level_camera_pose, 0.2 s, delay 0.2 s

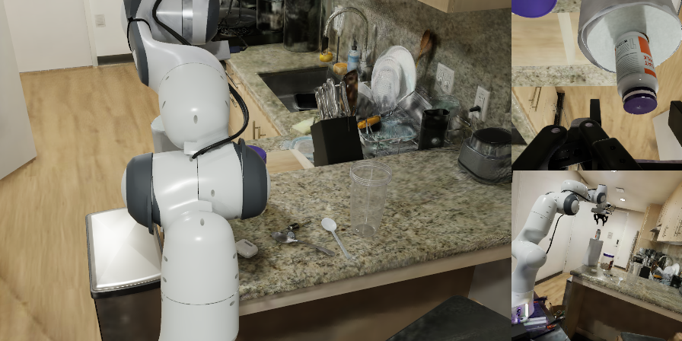R -168 481 1303, -14 85 50, -97 0 -26, 58. Camera 912, 0 50 87, 100 0 0
R458620576486585550403500474058

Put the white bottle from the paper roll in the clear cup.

R454619578488586549403500475058
